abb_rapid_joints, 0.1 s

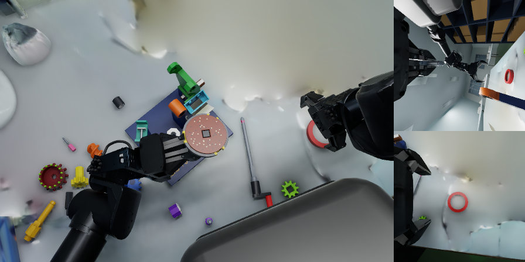R joints -101 -67 145 -139 157 -58 -24, 256 -311 128, 4 -5 -100, -99 -10 -4, 107. L joints -9 35 -49 -93 -128 21 64, 286 -14 285, -14 -93 35, 97 -20 -12, 11. Camera 164 42 907, 23 -9 -97, -36 -93 0
T_ROB_R: MoveAbsJ [-101.0,-67.5,145.3,-138.7,157.0,-57.6,-24.3], vmax, fine, tool0;
T_ROB_R: g_MoveTo 106.6;
T_ROB_L: MoveAbsJ [-8.7,34.9,-48.9,-93.3,-127.9,20.9,64.3], vmax, fine, tool0;
T_ROB_L: g_MoveTo 11.2;

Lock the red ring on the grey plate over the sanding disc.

T_ROB_R: MoveAbsJ [-93.6,-64.2,142.7,-133.6,154.1,-59.7,-19.5], vmax, fine, tool0;
T_ROB_R: g_MoveTo 105.9;
T_ROB_L: g_MoveTo 0.0;
